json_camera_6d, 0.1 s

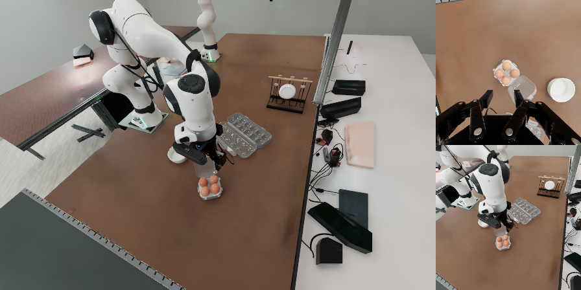R -27 80 703, 10 65 76, -83 -36 42, 53. Camera 752, -11 -65 -76
{"arm": {"position": [-0.027, 0.080, 0.703], "rotation": [-0.544, 0.671, -0.503, -0.833, -0.361, 0.418], "gripper": 0.053}}

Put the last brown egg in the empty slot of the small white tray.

{"arm": {"position": [-0.027, 0.078, 0.703], "rotation": [-0.543, 0.675, -0.501, -0.834, -0.360, 0.419], "gripper": 0.053}}
